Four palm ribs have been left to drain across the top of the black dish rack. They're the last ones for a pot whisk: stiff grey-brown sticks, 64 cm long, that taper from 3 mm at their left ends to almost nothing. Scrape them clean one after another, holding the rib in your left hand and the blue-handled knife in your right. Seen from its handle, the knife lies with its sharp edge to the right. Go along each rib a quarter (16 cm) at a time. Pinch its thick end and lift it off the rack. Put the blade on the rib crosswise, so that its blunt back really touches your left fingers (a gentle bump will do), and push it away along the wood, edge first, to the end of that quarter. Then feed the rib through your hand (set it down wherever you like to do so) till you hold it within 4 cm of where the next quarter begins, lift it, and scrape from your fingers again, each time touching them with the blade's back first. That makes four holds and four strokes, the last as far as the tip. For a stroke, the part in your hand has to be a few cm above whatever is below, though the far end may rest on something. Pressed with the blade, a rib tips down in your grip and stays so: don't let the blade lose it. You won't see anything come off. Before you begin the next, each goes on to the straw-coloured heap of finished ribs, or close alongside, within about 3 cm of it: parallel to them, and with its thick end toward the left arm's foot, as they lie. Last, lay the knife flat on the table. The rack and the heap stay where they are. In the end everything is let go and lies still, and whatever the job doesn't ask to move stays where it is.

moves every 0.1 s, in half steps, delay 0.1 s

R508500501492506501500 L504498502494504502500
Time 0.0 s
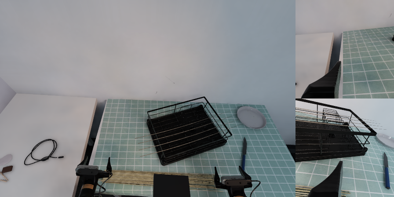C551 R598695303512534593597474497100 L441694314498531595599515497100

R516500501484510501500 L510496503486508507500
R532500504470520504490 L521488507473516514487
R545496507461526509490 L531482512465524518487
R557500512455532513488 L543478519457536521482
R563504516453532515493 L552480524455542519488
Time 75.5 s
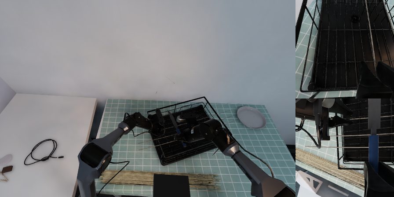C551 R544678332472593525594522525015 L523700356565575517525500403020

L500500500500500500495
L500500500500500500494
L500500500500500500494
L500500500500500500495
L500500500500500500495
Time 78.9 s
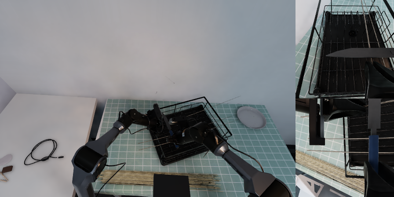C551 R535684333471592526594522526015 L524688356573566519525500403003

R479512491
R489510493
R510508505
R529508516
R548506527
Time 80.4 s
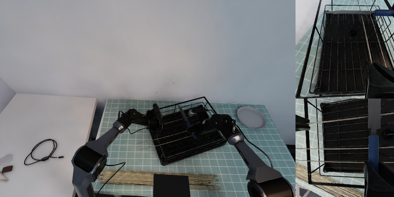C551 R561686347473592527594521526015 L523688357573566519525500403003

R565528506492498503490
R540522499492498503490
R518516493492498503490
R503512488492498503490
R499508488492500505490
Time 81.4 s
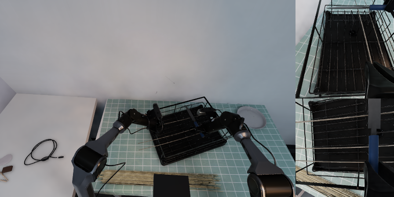C551 R573690349472592525594522525015 L523688357573566519525500403003

R500504496
hold
hold
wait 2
R506482500 L492518499502500494500
R514468499 L483538493503500488500
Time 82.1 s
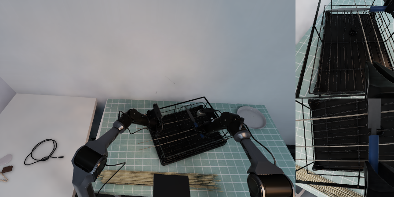C551 R573690349471593524594523525015 L523688356573566518524500403003

R523446482502504500490 L479552493503500490500
R530428470506506500490 L478558500
R528424466508508499490 L482556503499496508500
R524428470510508499490 L486560505493496517500
R517450485508506499490 L490550505493496517500
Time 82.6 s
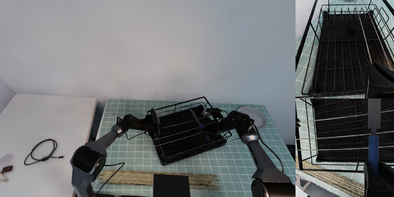C551 R577682343471593522594524523015 L521694354576562519523501403003

R512468495508504497490 L490540503495498512500
R506478504508502497490 L494528502497498508514
R504480506508502497490 L494524502496498506514
R504482506508502497490 L494524502496500504508
R504480506508502497490 L496522500
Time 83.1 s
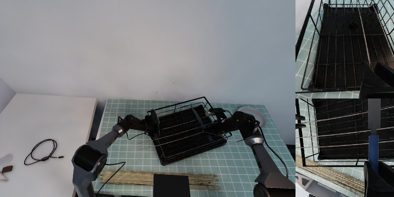C551 R578680341471593523594525522015 L520698355573566519525500403016

R504484504506502498490 L496516500
R502490504 L496510500
R502496502 L512488505
L527468508
L553460516498498502505
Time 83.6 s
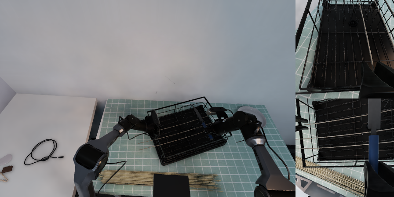C551 R578678341472593525595523522015 L521699356572567518524500403016

L573464519498496504505
L606480527495496508513
L627490533493494511511
L631496535493494513514
L622500530493494513509
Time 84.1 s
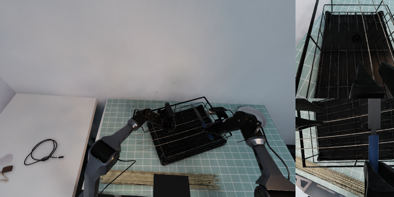C551 R578678341472593525595523522015 L541693363569570520527501404032

L592508522493494511508
L565514516495494508500
L537526509496496504500
L524534504
L512526499498500502495
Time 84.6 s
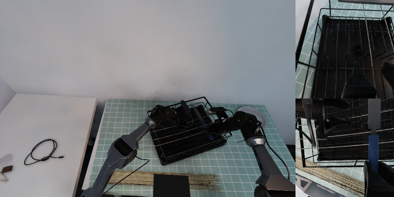C551 R578678341472593525595523522015 L557698367564575519529500404042

L508508501500500500495
L506492502502500498494
L506488500502500496494
L504490500502500498494
L504490500502500498494
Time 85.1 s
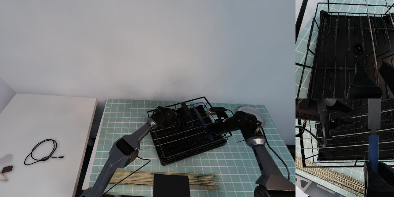C551 R578678341472593525595523522015 L558701367563576518529499404034

L504490498502500498494
L504490500502500498494
L504492500502500498494
L502492500500500498494
L500494500
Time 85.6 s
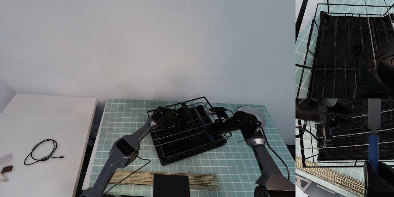C551 R578678341472593525595523522015 L558701367563575519529499404022

L500494500
hold
hold
hold
hold
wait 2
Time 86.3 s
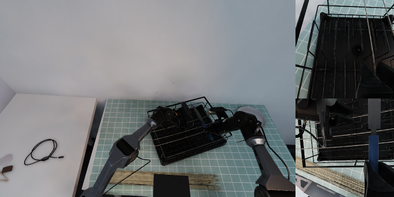C551 R578678341472593525595523522015 L558700367563575519529499404020

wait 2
L498502500500500502495
L498502500500500502495
L498502500500500500494
L498504500500500502494
L498504500500500502495
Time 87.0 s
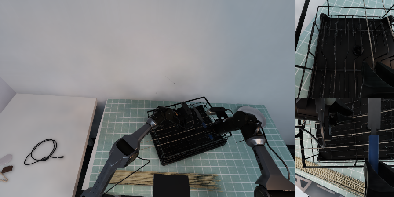C551 R579678341472593525595523522015 L559700367564575519529499404012

L498504500500500502495
L498504500500500500495
L498504500
hold
hold
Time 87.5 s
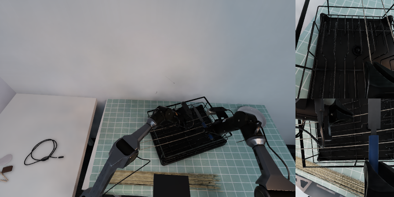C551 R579678341472593525595523522015 L558699367564575519529499404003

hold
R488506505 L500478500502500494500
R477512510 L500452500503500490500
R471518514 L502430500505510484500
R469522514 L504416500507520481500
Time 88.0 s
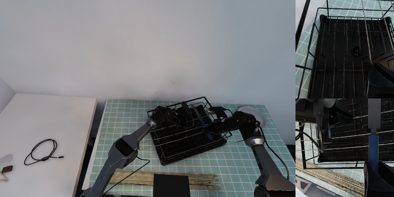C551 R577677342472592527595522522015 L559697367565573519528499404003

R479524510 L502436500505518486500
R490520505 L500464498501510492500
R498518502 L502492498
R500518500
R498516500
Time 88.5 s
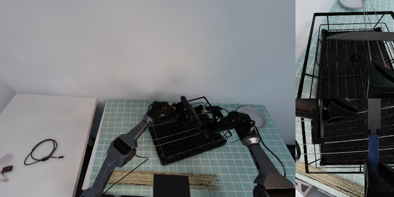C551 R574678344472592528595523521015 L558687368572568516522501402003

R498516500 L504502498
R500514498 L502504498
R500510498 L502504498
R500506498
hold
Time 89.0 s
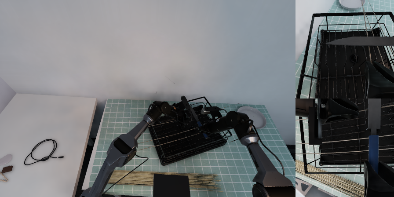C551 R573680344472592526595523521015 L559687367572568515521500402003

hold
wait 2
R494516498
R486532499502500502490
R480532499
R478522500
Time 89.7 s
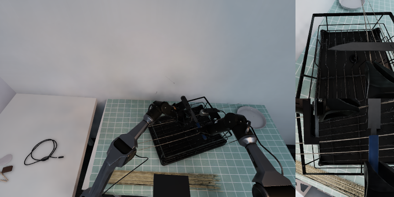C551 R572684343472593526595523521015 L559687367572568515521500402003

R470510498
R464506495
R474502494 L500496502
R488500495 L500494502
R512498499 L502494498
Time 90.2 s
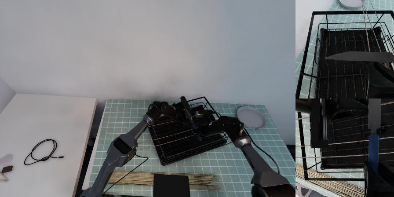C551 R568686344472592527595523520015 L558688368572568515521499402003

R530498502 L504494498
R549498507 L502494498
R563496510 L502494498
R571498513 L502496498
R577500515 L502494498
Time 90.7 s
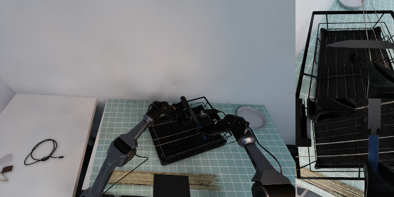C551 R575686345473592528595522521015 L558688368572568515521499402003

R579504517 L502494500
R579506517 L502494500
R579510517 L500494500
R579514515 L500496502
R579516515 L500496502502500500507
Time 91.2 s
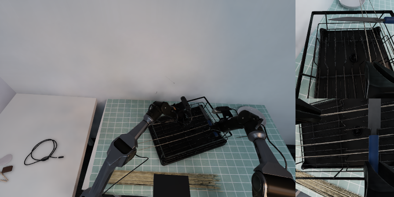C551 R592687350473592528595522521015 L558688367572568515521499402003

R579518515 L500496502
R571516515 L500496502
R563514514
R539506507
R516500503
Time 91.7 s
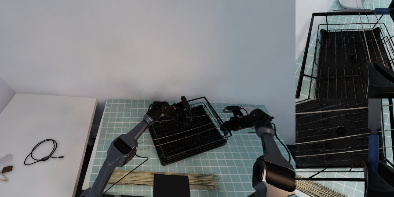C551 R607692354473592527595522521015 L559687367572568515521499402003

R502494500
R498492498
R498492498
R498492498
R498494498
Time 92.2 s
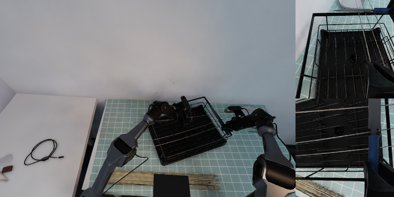C551 R609692354472592527595523521015 L559687368572568515521500402003

R500494500
hold
hold
hold
hold
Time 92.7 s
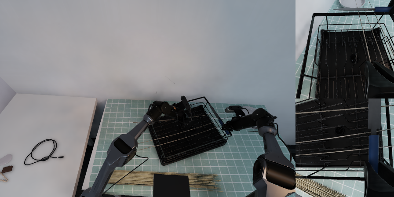C551 R609691354471592527595524521015 L559687368572568515521500402003

hold
R504476500504506502490 L498502468502498494500
R510454501506512504490 L494500438503496488500
R504446470506520502490 L493502402505494484500
R496446436504524500490 L494502382505492480500
R487456401504530500490 L493510372503490486500
R484468383502534500490 L491518372503490492500
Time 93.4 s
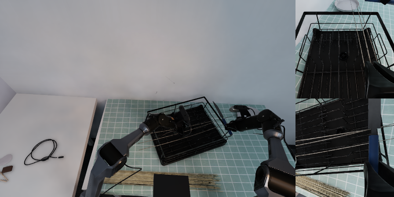C551 R609684349472591532596524513015 L556688351576562519525500403003

R485474375504538500490 L491536404502490496500
R487476377506540500490 L493552434500492498500
R493480392506536498490 L494562472497494508500
R494482408504532498490 L493566490493496519500
R498492442502520498490 L496548498493498517500
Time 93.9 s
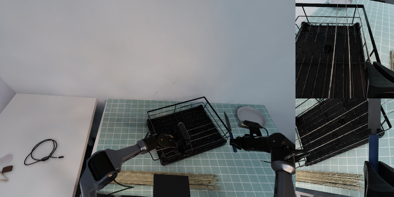C551 R605677324480589541596526491015 L555694334576561523529501404003

R500500468498510498490 L496536500495500512500
R503504486 L498526498496500506514
R503504492 L500522496496502504513
R503504492 L500522494494502504508
R504504494 L500522494496502504500
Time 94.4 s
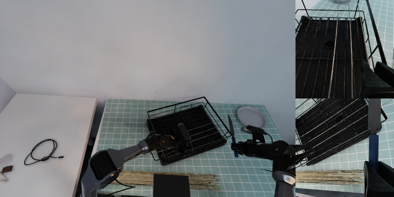C551 R605676320482589542596526486015 L555697335572565524530502405015

R502504494 L500516496
R502502496 L500508498
L514488503
L531468508
L560462520
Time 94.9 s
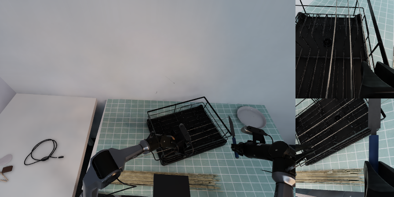C551 R605676319483589541596525485015 L556698334572566522529500404015

L580466529500496500500
L599480535
L611490538500494500500
L603494537500494500500
L593496534500494500500
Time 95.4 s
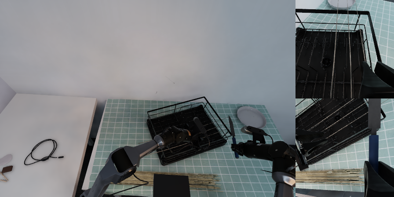C551 R605676319483589541596525485015 L575694341572566523530501405015

L570496527
L554494522500496500500
L529494512
L510496505
L502494502
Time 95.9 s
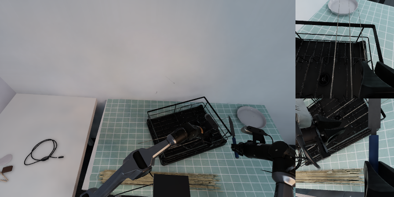C551 R605676319483589541596525485015 L588694346571566524532500405015

L500492502
L500490502
L500490502
L500490502
L500490502
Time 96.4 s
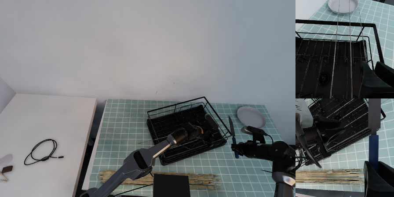C551 R605676319483589541596525485015 L588695346570567524533500406016

L502492502
L502492502
L502492502
L500492502
L500496500
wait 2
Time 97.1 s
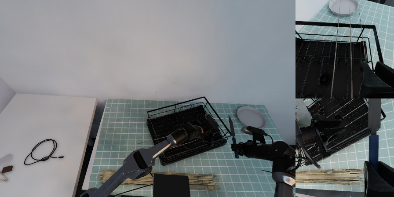C551 R605676319483589541596525485015 L589694346571566525533500406016

hold
hold
hold
hold
hold
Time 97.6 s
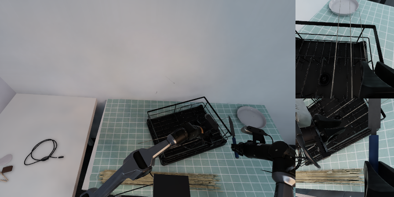C551 R605676319483589541596525485015 L588694346571566525533500406016

hold
L502512504
L504524506
L509536507
L513548507
L510544505
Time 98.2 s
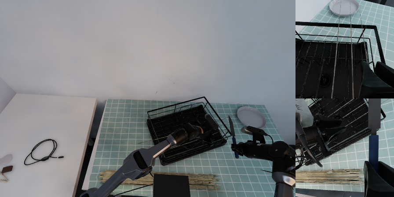C551 R605676319483589541596525485015 L589696347571565526533501406016

L506532504
L504514502500500498495
L504504502500500498495
L502504502500500498495
L500502500498500500495
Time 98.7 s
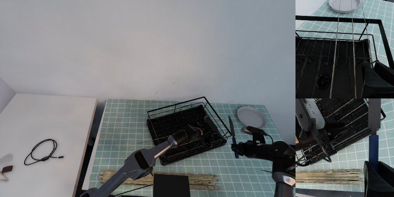C551 R605676319483589541596525485015 L590700347571566526533501406011

L500504500498500500495
L500504500498500500495
L500506500
L498506500
L498506500
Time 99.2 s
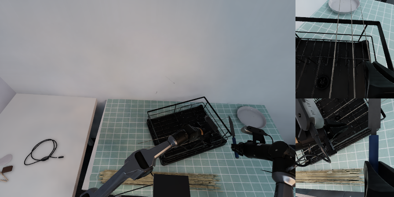C551 R605676319483589541596525485015 L590700347571565526533501406003

L498506502
R480500505500494500490 L484486497500500500507
R463500511498488500490 L471464492
R445500514496480498490 L459442489502498496500
R437500516494476498490 L453424493504498494500
R433498521494476498490 L448424506505516488500
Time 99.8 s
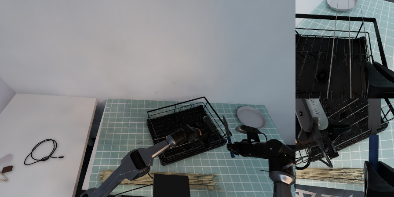C551 R599677320480590539597525492015 L586697344570567524532500405003

R433498523494476498490 L441436518505534484500
R439500522494478498490 L442456528507542483500
R445500522494480498490 L446468528505540486500
R465500516496486498490 L465480512503528492500
R483502511498494498490 L484486499502516496500
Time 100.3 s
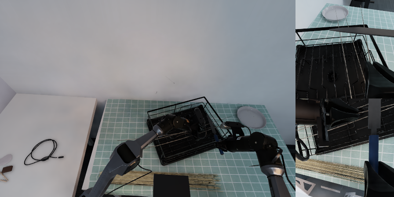C551 R586676323476592532597524506015 L575687350580559510513500401003

R496502506 L495490490500506498500
R500502506 L499490492
R500500506 L500492494
R499500508 L500492494
R498500506 L500492494
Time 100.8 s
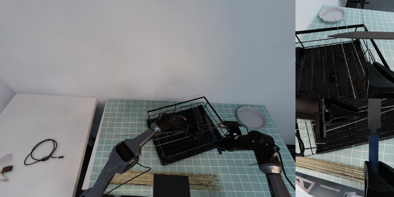C551 R585676323476592531597523508015 L574687350581558507509500400003

R500500504 L500494494
L500498496
hold
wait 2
R492526501
R484550501498498500490
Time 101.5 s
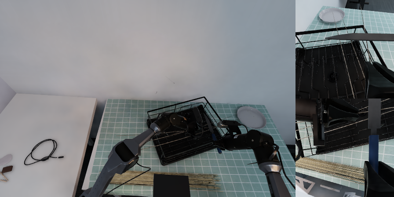C551 R585677324476592531597523508015 L574686349581558507508500400003

R478550500
R476538498
R472520498
R466514498
R476510498
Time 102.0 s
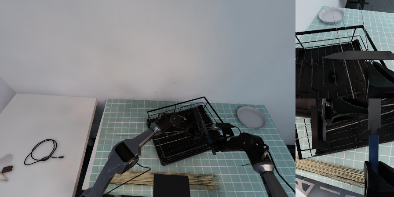C551 R580683325475592531597523509015 L574686349581558507508500400003

R488508497
R516508495
R536508496
R556508498496500500490
R564506498
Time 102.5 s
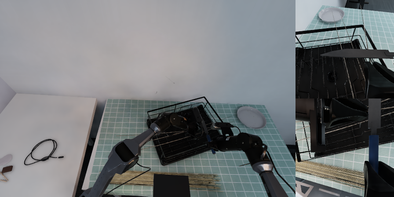C551 R582683326477592531597522508015 L574686349581558506508500400003

R572504499496502502490
R576504499498502502490
R578508501498504502490
R578512501496504504490
R578514503496504504490
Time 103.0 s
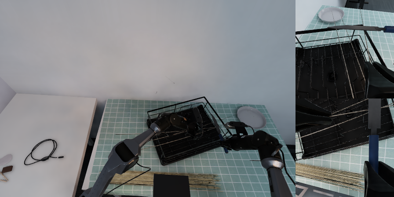C551 R597684327479592532598521505015 L574686349581559506508500400003

R578516503496504504490
R578518503498504504490
R578520503498504506490
R570516503498502506490
R562512504498502504490
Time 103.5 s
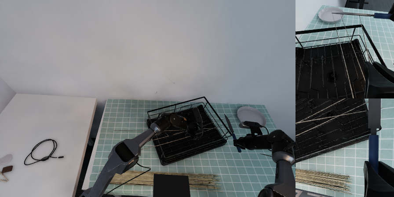C551 R617687329480592533598521499015 L574686349581559506508500400003

R536506501
R512502499
R498498496
R494498496
R492498497
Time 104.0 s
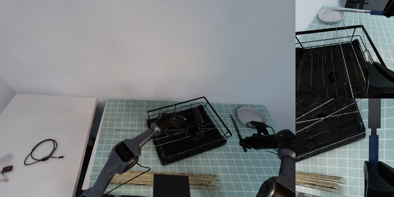C551 R624689330481593533598521498015 L574686349581558506508500400003

R494498496
R494498496
R496498498
hold
hold
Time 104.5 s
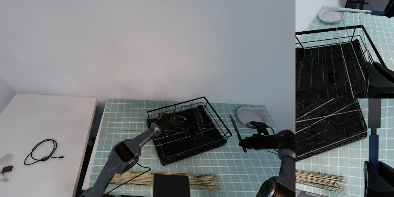C551 R623689330479592532597523498015 L574686349581558507508500400003

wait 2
L480498477500502502509
L459494455
L432494418500506502500
L418494391500508504500
L428500365510510505500
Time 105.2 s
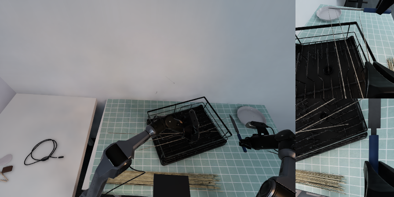C551 R623689330479592532597523498015 L566684341581559506507499400003

L445504349519512509500
L469514336527512512500
L484520329533512514500
L494538350533510516500
L497554374531508516500
